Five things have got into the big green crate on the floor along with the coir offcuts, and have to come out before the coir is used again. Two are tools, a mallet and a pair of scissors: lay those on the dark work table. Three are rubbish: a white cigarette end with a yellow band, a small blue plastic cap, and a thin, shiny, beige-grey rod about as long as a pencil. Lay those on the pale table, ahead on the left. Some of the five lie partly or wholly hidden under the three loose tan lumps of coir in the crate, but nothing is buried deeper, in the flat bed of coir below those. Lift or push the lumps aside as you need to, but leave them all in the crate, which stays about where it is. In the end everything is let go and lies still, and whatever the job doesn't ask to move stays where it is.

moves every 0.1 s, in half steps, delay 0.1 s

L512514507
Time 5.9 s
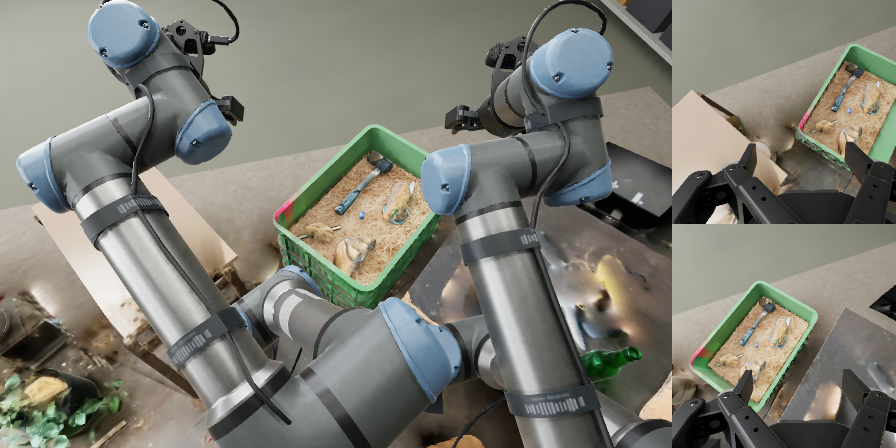C560 R569640380505586551600500490088 L439644389503588547600501490088

L526528512
L553560526494500501500
L572578535492500501500
L591602545489500501500
L598608550490500500500
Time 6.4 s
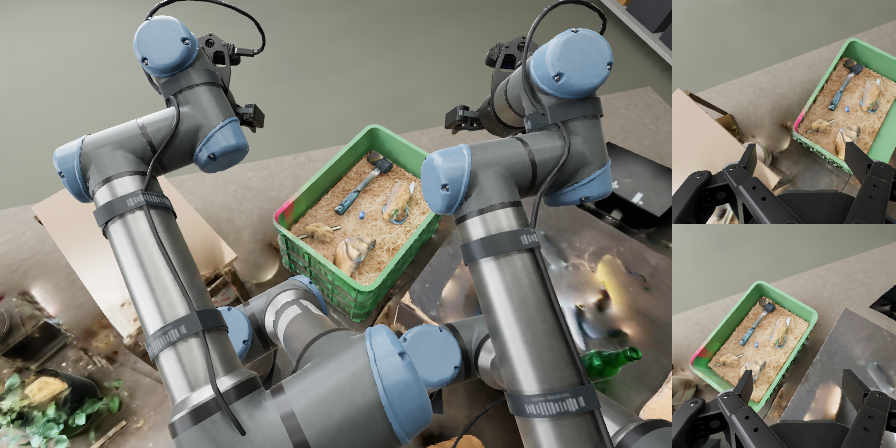C560 R569640380505586551600500490088 L448655394503590544600502490088

L602616551487500500492
L602616551484500501492
L603616549484500501487
L603614549484500501495
L603614549484500501490
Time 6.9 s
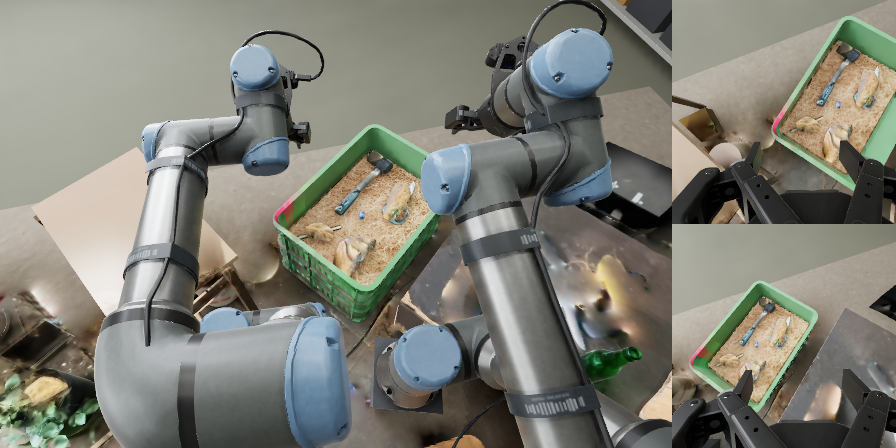C560 R569640380505586551600500490088 L471680405502594534600501490077

L602614551483500502495
L604614552483500502490
L604614552483498502494
L601616550482498501490
L598618550482500501495
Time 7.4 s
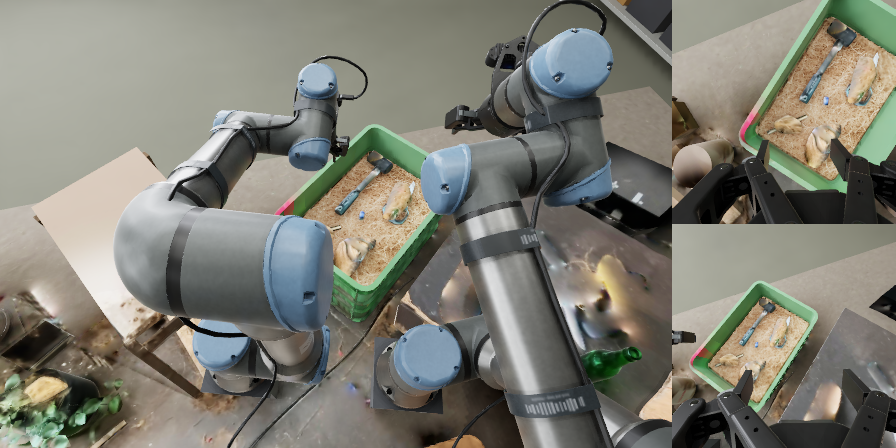C560 R569640380505586551600500490088 L494706416501598522600501491064

L591624545483500502490
L588628543484500501494
L579634538486500502489
L573640536486500499494
L564646532487500500489
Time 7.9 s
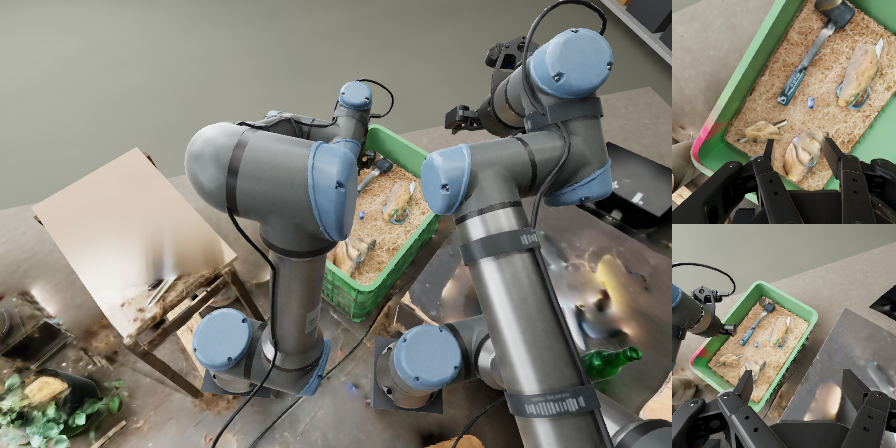C560 R569640380505586551600500490088 L514735426500600509600501491051

L556650528487500500495
L547652521490500503491
L539656518492500501500
L529648512
L521638512
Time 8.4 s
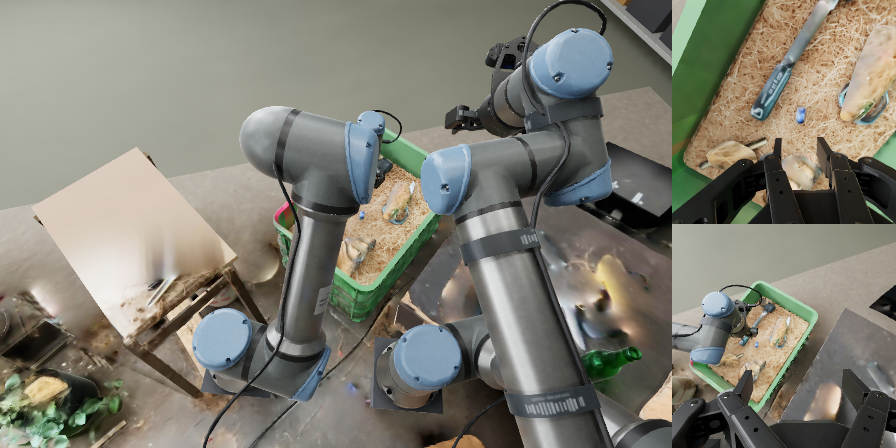C560 R569640380505586551600500490088 L525769432499600501600501491038

L512614504
L508598503
L504570501
L504554501
L503526500
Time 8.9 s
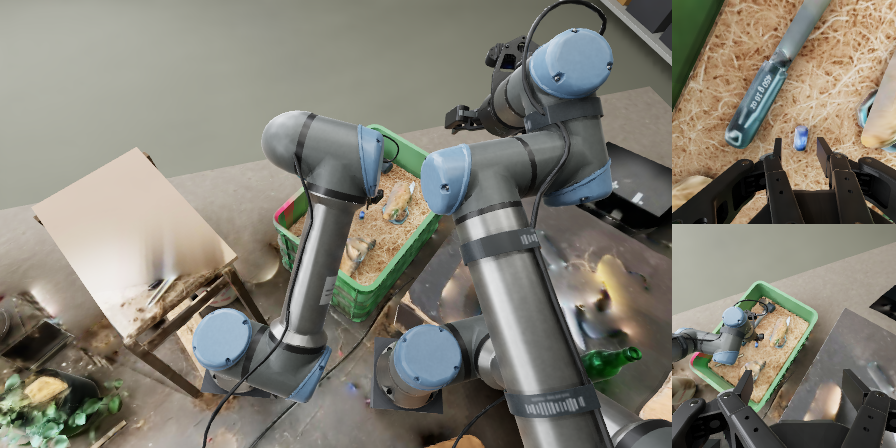C560 R569640380505586551600500490088 L527791433499600500600501491038

L503512500
hold
hold
hold
hold
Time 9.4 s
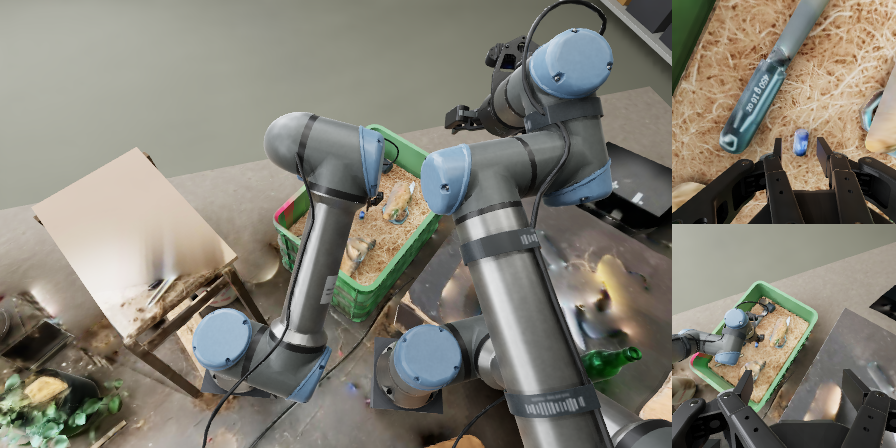C560 R569640380505586551600500490088 L527794433500600500600500491038

hold
L502518491
L505534484500504500500
L505546484
L502544491
L500528497500500500462
L500512500500500500462
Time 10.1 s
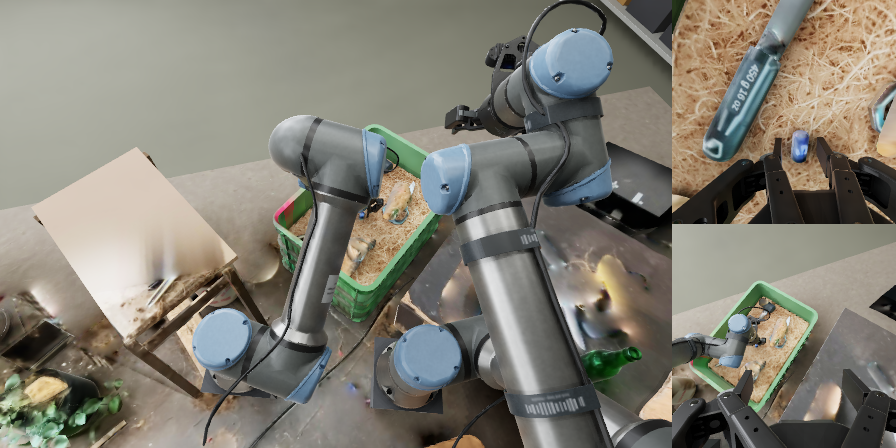C560 R569640380505586551600500490088 L528801431500600500599500489037

L500500500500500500464
L498500499500500500481
L498500499500500500483
L498500499500500500483
L500500500500500500483
hold
L500482500
L500462500
L500418500
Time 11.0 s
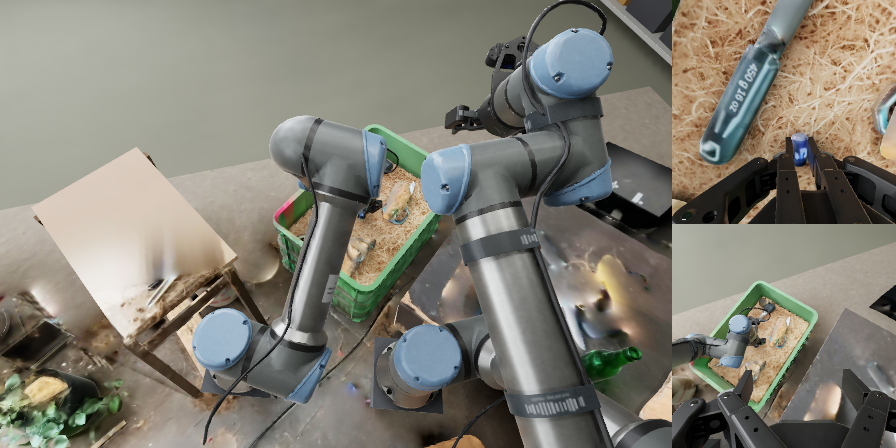C560 R569640380505586551600500490088 L528801430500600500599500489017

L500388500
L500356500
L500344500
L497336500
L493336499
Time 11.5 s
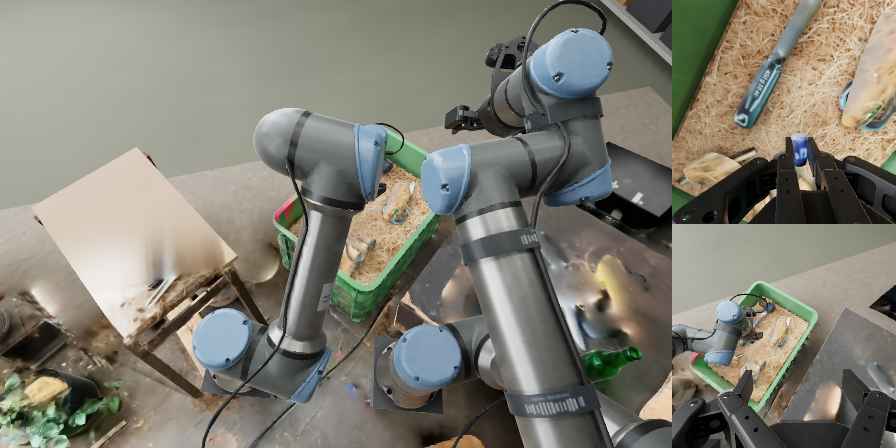C560 R569640380505586551600500490088 L528774430500600500599500489017

L473342492
L456346489
L423370476
L403390468
R496514512 L375424456
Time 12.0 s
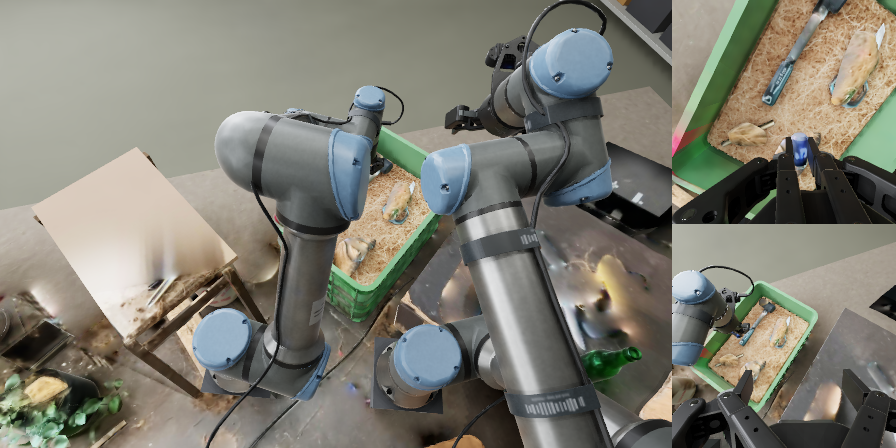C560 R569640380505586551600500490088 L519741427500600500599500489017

R492528527497502500500 L363444452
R483560555494506501500 L351474448
R477580573492508501500 L349486449
R469604592489512501500 L349496449
R467610601489512501500 L348496448
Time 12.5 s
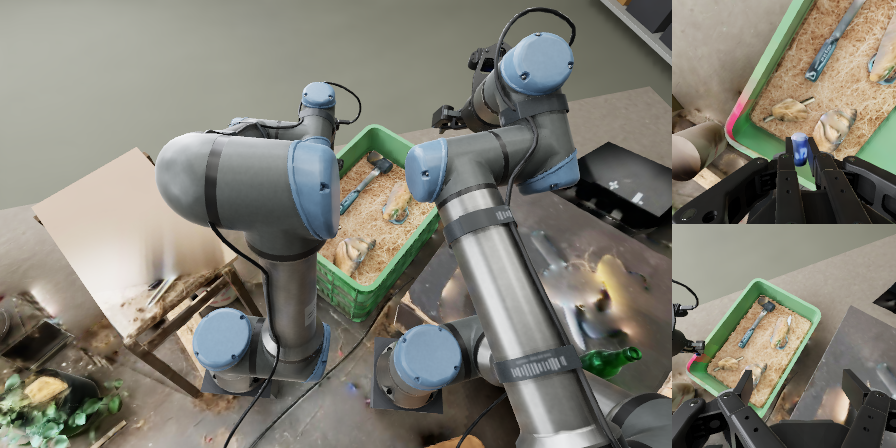C560 R565651389507588548599500487088 L487732416500600500599500489017

R465616607486516502495 L348498448
R465616604486516502495 L348498448
R465616604482518504492 L349498449
R464612606484518505500 L348498448
R465612607482520507493 L348498448
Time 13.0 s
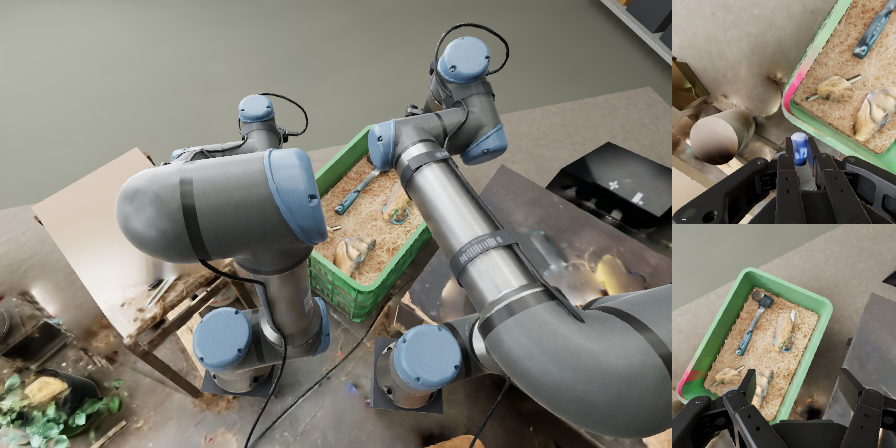C560 R558677413510593536597499475081 L453732405500600500599500489017

R465614604484520505500 L349498447
R467614606482520507493 L349498447
R464614606482520507500 L349500447
R465616607483520509494 L349500447
R465616604484520508500 L349500447
